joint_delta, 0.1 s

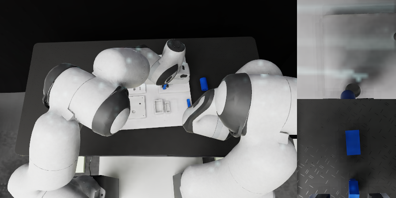R joints -12 13 2 -171 8 184 25, 287 -312 39, -1 0 -100, 3 -100 0, 32. L joints -32 38 -8 -109 8 137 -1, 459 -122 52, -12 10 -99, 2 -99 -11, 15. Camera 15 -39 1057, 35 0 -94, -4 -100 -1

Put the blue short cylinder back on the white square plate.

R481545509515499534500501 L499520500515500510499485
